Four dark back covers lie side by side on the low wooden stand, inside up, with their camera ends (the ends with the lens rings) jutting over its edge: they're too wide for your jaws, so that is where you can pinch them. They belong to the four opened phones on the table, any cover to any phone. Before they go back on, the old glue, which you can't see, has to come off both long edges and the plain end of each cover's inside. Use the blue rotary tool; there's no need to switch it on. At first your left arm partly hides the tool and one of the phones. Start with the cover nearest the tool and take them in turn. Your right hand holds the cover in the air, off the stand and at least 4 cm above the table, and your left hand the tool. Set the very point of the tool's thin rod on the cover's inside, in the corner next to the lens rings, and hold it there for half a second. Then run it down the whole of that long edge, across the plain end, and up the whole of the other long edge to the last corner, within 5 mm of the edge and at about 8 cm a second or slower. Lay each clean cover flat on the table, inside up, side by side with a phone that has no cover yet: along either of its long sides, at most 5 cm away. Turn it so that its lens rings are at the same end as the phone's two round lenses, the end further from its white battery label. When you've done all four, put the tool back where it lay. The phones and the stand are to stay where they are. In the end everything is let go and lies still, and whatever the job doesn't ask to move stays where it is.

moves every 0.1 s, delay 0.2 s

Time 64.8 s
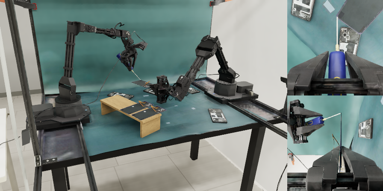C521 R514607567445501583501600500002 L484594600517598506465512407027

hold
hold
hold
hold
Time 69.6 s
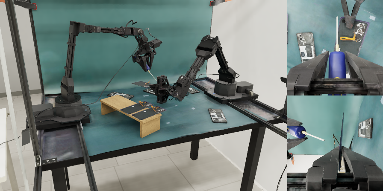C521 R514607568443503582503600498002 L506585578527596494434514426027

R502501520493497495499 L469484530494491499490
R503501523492496494499 L467485529493490499490
R503501518494497495499 L474488523495492499490
R503502519493497494499 L473487521495493498490
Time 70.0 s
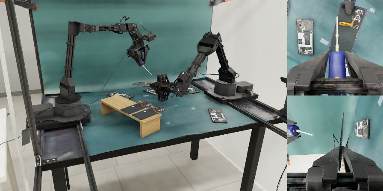C521 R515607574441512579508599491002 L496581587528595489443508418027

R504502520492495493499 L470486521494493498490
R504502525491495492499 L466483523493492498490
R504502520494496493499 L472486520495493498490
R504503524492495491499 L471486518495493498490
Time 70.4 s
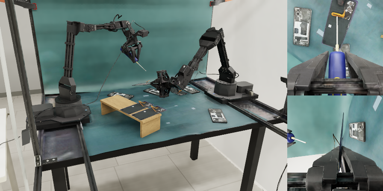C521 R515607579438523575514597482002 L488577592530594485449502414027

R505504529490493488499 L470486516494493497490
R505504536488492487499 L478490512496495498490
R506506540487493486499 L486493509498497499490
R506511530489494488499 L495496504
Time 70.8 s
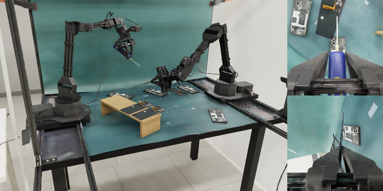C521 R516606589436538567527592473002 L479574597533592481456497410027

R505516521492495491499 L499497501
R504523510496496494499 L499498502
R503524503498497496499 L499498502
R503522501 L499499502
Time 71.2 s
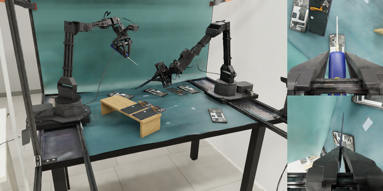C521 R517609598437552558538586465002 L478573598533592481456497410027

R503521501 L499500502
R503518500500500496514
R504516500499500495511
R506519498497500493523
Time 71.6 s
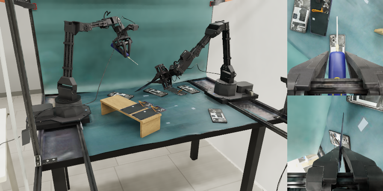C521 R517612597436553557538585464008 L478573598534592481456498410027

R507523497496500491515
R507525497495500491524
R506527497494500491516
R505529498494500491521
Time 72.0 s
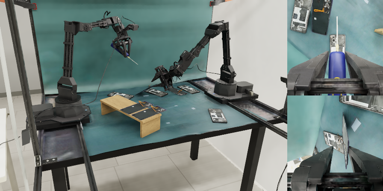C521 R519616596439558554543581461033 L478573598534592481456498410027

R504530499494501491514
R503529499494501491514
R502528499494500492507
R504522497492500490500
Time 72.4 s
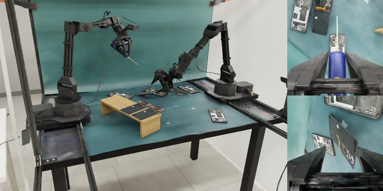C521 R520624596446568549550573455058 L478573598534592481456497410027

R506517496490500487500
R508512494490501487500
R508508493490502490500
R506503491492502494500
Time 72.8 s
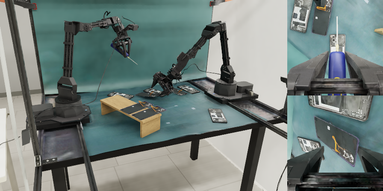C521 R523628595456579542561561449060 L478573598534592481456497410027

R505502492494502497500
R504501493496501498500
R505500493497500498500
R505501493497500498500
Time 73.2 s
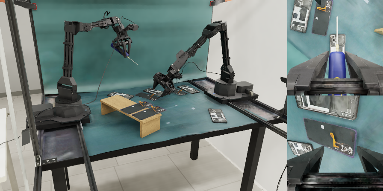C521 R524628593460583538562556445060 L478573598534592481456497410027

R504502494
R503503496
R502504497
R502504497
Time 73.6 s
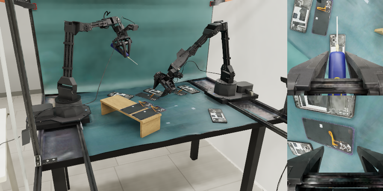C521 R525627592460584537562554443060 L478573598534592481456497410027

R502505497
R502505496
R502504497
R501504497
R502503498
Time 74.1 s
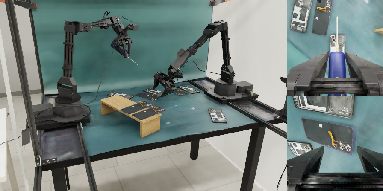C521 R525627591460584536562554443060 L478573598534592481456497410027

R502503500
R501503500
R501503500
hold
hold
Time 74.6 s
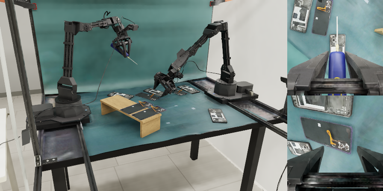C521 R526628591461585536563553443060 L478573598534592481456497410027

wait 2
R499494498501498501500
R498488495502496502500
R497473488505490505500
R495459483506486508500
R493459479506483511494
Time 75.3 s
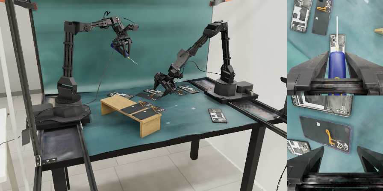C521 R526626590459583536565555448060 L478573598534592481456497410027

R493467477506482512494
R493479475506481513494
R493486474506481513500
R493491473505480513500
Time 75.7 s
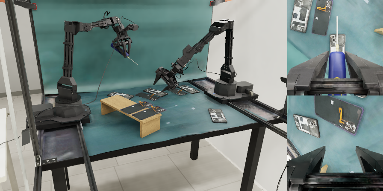C521 R523616581439573531566568468053 L478573598534592481456497410027

R493492473505480513500
R493493474505480513500
R494493473504480513500
R494494473504479513495
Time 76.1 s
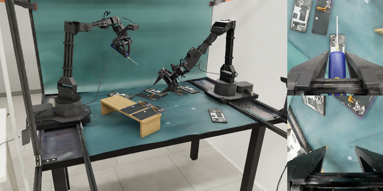C521 R521614573425563520561577483053 L478573598534592481456497410027

R494497473504479513495
R494498473503479513495
R495498473503479514500
R495497472502479514500
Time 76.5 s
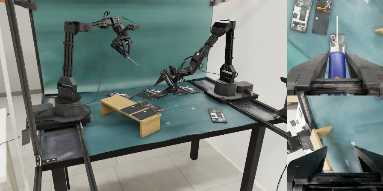C521 R519613562413549499549587498047 L478573598534592481456497410027

R494497472501480514500
R494497473500481514500
R494497476499481514500
R494496478497482514495
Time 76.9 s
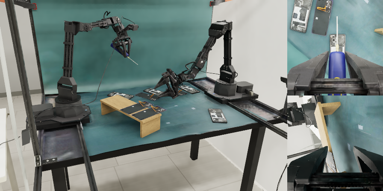C521 R518613551409535477534594508046 L478573598534592481456497410027

R494496478496482513495
R493495477495482513500
R491493476494482513500
R491491477492483513500
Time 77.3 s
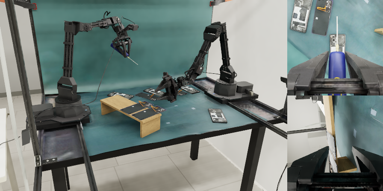C521 R517614542413522455519598510042 L478573598534592481456497410027

R492492480492485512500
R492492486494489509500
R491494491495493507500
R491496493496496505500
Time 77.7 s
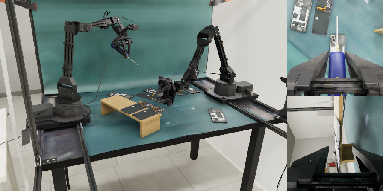C521 R516614535421510440508599506042 L478573598534592481456497410027

R491496495496497505500
R491496496497498504500
R491495498497499504500
R491496499497500503500
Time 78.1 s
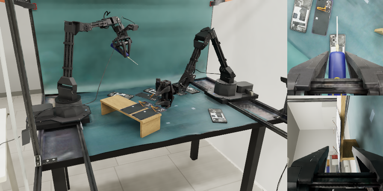C521 R515615531425506434504600504042 L478573598534592481456497410027

R491497500498500503500
R491497500
R492494502498501502500
R493492503498502502500
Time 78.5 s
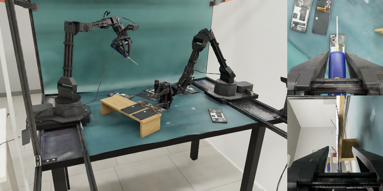C521 R514616530426505433503600503042 L478573598534592481456497410027

R494492503498502502500
R495492503498501502500
R495492503
R495492503498501502500
R495494504
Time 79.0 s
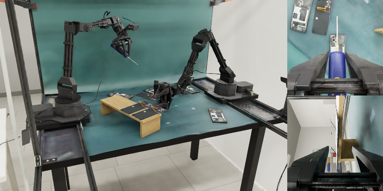C521 R513616529426504433503600503042 L478573598534592481456497410027

R497495503
R498496502
R499497501
hold
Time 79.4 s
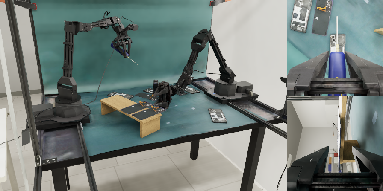C521 R513615530425503434502600502042 L478573598534592481456497410027

hold
R496499497
R493499494
R488500489
R487503485
R490505486
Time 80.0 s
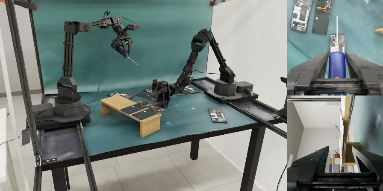C521 R510613530425501434501600501042 L478573598534592481456497410027

R493505485
R493505486
R494506487
R496505487
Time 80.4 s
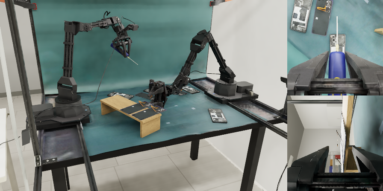C521 R505613526424501435501600501042 L478573598534592481456497410027

R496505489
R497505489
R497505489
R497505489
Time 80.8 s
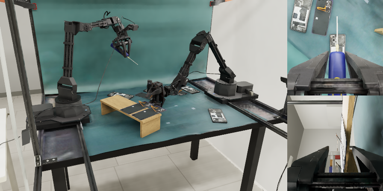C521 R502614524424501435501600501042 L478573598534592481456497410027

R499504491501499499460
R502505493501499499460
R503505494501499499472
R503503494501499500492
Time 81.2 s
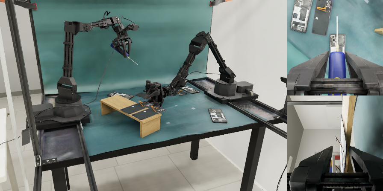C521 R501614523424502435501600501008 L478573598534592481456497410027

R503503494
R503503494
R503503494
R502502497
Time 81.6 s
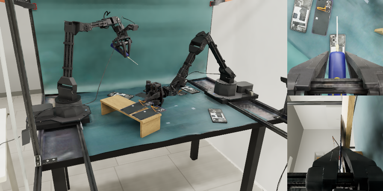C521 R501614523424502435501600501002 L478573598534592481456497410027

R501502498
R501502499
R501502500
hold
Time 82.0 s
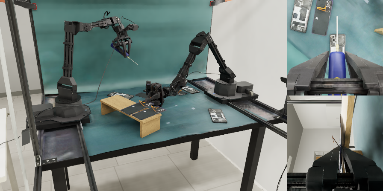C521 R502614522425502434501600502002 L478573598534592480456497410027

hold
R501496501499500500499 L495503494496500501490
R502492502498500501499 L490507488492501502490
R504483505496502503499 L486509484489501503490
R506475508495505505499 L485511482488501504490
R506474514496511505499 L490508487492501503490
R505475517497516505499 L495505492496501502490
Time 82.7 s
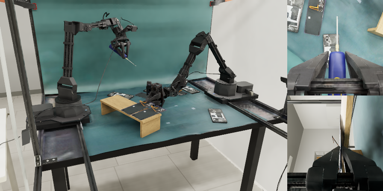C521 R503613524422499437499600500002 L473575594530591471456486411027

R504481521497520503499 L499502495
R505485522498522502499 L500502496
R505488523498523501499 L500501496
R505489524498523501499 L500501496
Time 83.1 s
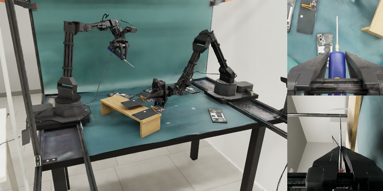C521 R505610530410497457497600501002 L473576593529590469456484412027

R504490524498523500499 L499501497
R505490525498523500499 L500500498
R505489525498523501499
R506490524499523501499
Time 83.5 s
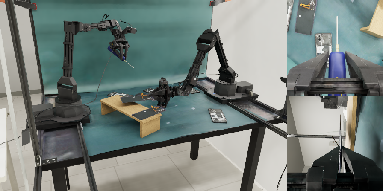C521 R506610536402498479498600502002 L473576593529590468456483412027

R506491524498523501499
R504489523498523501499
R504489523498523502499
R504490523498523502499
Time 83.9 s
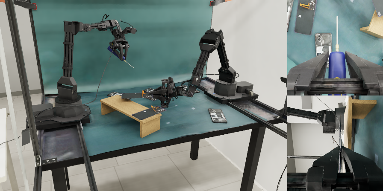C521 R508609544400499510500600503002 L473576593529590468456483412027

R505493523498523501499
R505496523498523500499
R505498522498523500499
R505499522499523500499
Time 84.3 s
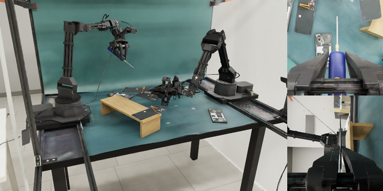C521 R510607551406499533500600502002 L473576593529590468455483412027

R505499522499523500499 L503509497499499500490
R506498522499523500499 L506518494
R506499520499522501499 L510528490499500501490
R505499519499520501499 L513533485
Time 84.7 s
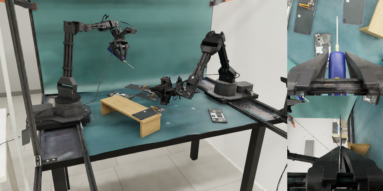C521 R512607559420501561501600501002 L473580592529590468457482412027

R503498516500516501499 L512529485499502501490
R503497517500516500499 L518521482501508501490
R503498520500518500499 L524515478504513500490
R502498518500514501499 L520510483503511500490
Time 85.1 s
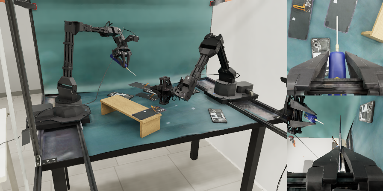C521 R514608562432501573502600500002 L477588587527590467454482413027

R500498515500510501499 L522507480504513500490
R500497512500507501499 L521506480504513500490
R499497510500506501499 L519506483504512500490
R498497508500504501499 L518505482504512500490
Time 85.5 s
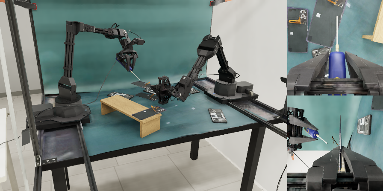C521 R516608566442502582502600500002 L486591579522592468439487422027

R498498507 L515504485503510500490
R498498506 L513504487503509500490
R498497506 L511504488502507500490
R497497506 L509504490502506500490
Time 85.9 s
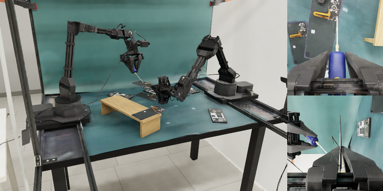C521 R516608566444502583502600499002 L490591575519593469430490429027

R498497505 L507504493502505501490
R498498503 L505503494502504501490
R499498501 L505503494502504501490
L506503495502505501490
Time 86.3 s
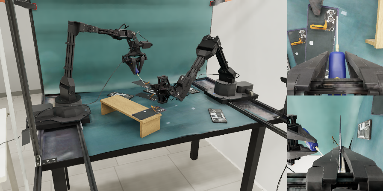C521 R515607568445501584502600500002 L493592572517594471426492433027

L507503494502505501490
L505503496502503501490
L504503498
L502503500
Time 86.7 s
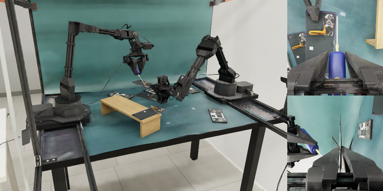C521 R515607568445501583502600500002 L495592569514595472423493437027

L501502501
L501502501
L501502501
L501502500
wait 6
L501502498501498503490
L501503496502495505490
L502503495503494506490
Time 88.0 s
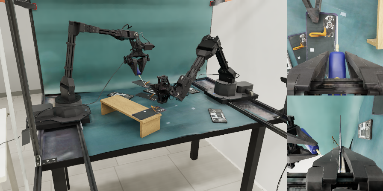C521 R515607568445501583502600500002 L495593569513595473423493436027

L502502495504494507490
L500502497503496505490
hold
hold
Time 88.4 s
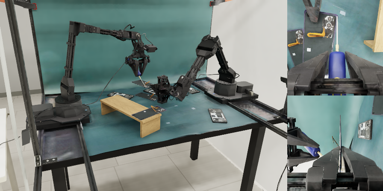C521 R515607568445501583502600500002 L496594567508597477429489430027

hold
hold
hold
L500499501
L500499501500501499490
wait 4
